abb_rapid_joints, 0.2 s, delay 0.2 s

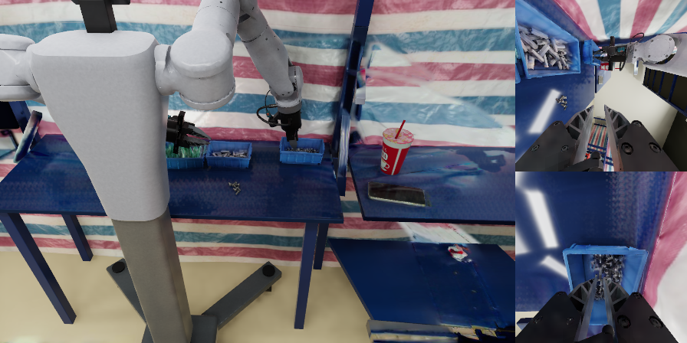R joints 16 -87 -119 -88 88 -18 16, 367 -414 46, 1 -18 -98, 100 -7 2, 9. L joints 26 -52 25 -104 -141 11 -16, 247 -139 147, -6 -96 -26, 2 -26 97, 17. Camera -695 -320 800, 78 2 -63, 3 -100 0
T_ROB_R: MoveAbsJ [16.1,-86.6,-118.6,-88.4,88.4,-17.9,16.0], vmax, fine, tool0;
T_ROB_R: g_MoveTo 8.5;
T_ROB_L: MoveAbsJ [25.7,-52.3,24.6,-104.0,-141.1,11.3,-16.5], vmax, fine, tool0;
T_ROB_L: g_MoveTo 16.6;

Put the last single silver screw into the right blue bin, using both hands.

T_ROB_R: MoveAbsJ [16.1,-86.6,-118.4,-88.4,88.3,-18.0,15.9], vmax, fine, tool0;
T_ROB_R: g_MoveTo 3.3;
T_ROB_L: g_MoveTo 16.5;
